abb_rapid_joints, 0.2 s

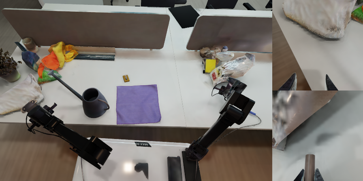R joints -39 113 70 0 -12 -8, 428 -592 56, 66 -28 -70, -40 -92 -1, 11. L joints 61 44 27 -13 4 0, 150 560 162, 43 74 -52, 86 -51 0, 34. Camera -151 32 926, 53 0 -85, 4 -100 2
T_ROB_R: MoveAbsJ [-38.6,113.1,69.6,0.2,-11.8,-7.9], vmax, fine, tool0;
T_ROB_R: g_MoveTo 11.1;
T_ROB_L: MoveAbsJ [60.7,44.2,27.5,-12.7,3.5,0.3], vmax, fine, tool0;
T_ROB_L: g_MoveTo 34.0;

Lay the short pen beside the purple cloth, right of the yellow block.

T_ROB_R: MoveAbsJ [-34.8,109.1,63.9,2.9,-10.4,-6.8], vmax, fine, tool0;
T_ROB_R: g_MoveTo 0.0;
T_ROB_L: g_MoveTo 35.5;
